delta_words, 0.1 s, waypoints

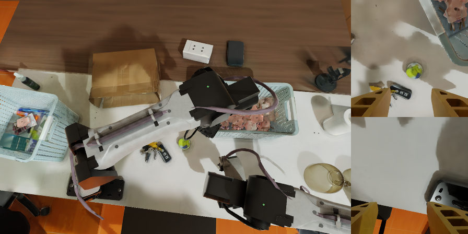R 146 620 -36, 1 100 -1, 98 -1 19, 49. L 47 529 166, -3 98 20, 82 13 -56, 39. Camera 719, -4 95 32, 100 4 0

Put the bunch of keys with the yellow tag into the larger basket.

R down 1 tipaway 0 open 1 L left 30 down 10 near 20 tipnear 1 ccw 19 tipright 3 open 3
